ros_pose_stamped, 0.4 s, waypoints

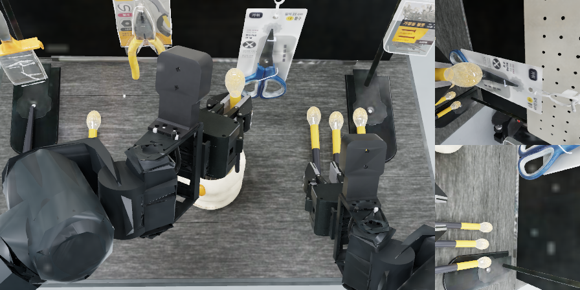R 522 -138 99, 79 10 -60, 10 -99 -3, 25. L 540 1 250, 78 -42 -46, -38 -91 18, 13. Camera 153 29 875, 47 -1 -88, 3 -100 3
right_pose: {position: {x: 0.5216, y: -0.1382, z: 0.0994}, orientation: {x: -0.894, y: -0.038, z: -0.444, w: 0.037}}
right_gripper: {position: 0.0253}
left_pose: {position: {x: 0.5396, y: 0.0012, z: 0.2498}, orientation: {x: 0.847, y: -0.123, z: 0.486, w: 0.179}}
left_gripper: {position: 0.0134}

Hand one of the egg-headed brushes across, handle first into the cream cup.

right_pose: {position: {x: 0.5521, y: -0.1462, z: 0.0618}, orientation: {x: -0.923, y: -0.003, z: -0.384, w: 0.000}}
right_gripper: {position: 0.0264}
left_pose: {position: {x: 0.5512, y: 0.0195, z: 0.2488}, orientation: {x: 0.829, y: -0.137, z: 0.534, w: 0.099}}
left_gripper: {position: 0.0000}
